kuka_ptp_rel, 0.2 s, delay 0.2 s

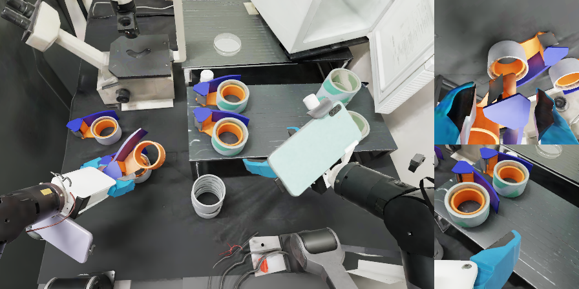R joints 4 34 -53 17 66 105, 212 -188 245, 73 23 -64, 44 -88 19, 113. L joints -3 50 -46 -10 60 -10, 251 174 130, 49 -25 -83, 59 80 11, 57. Camera -3 5 714, 45 -14 -88, -18 -98 7

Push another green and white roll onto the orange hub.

R: PTP_REL {A1 -4.28, A2 5.43, A3 -3.21, A4 -5.35, A5 -3.05, A6 9.20}
R: GRIP(113.9)
L: GRIP(23.9)
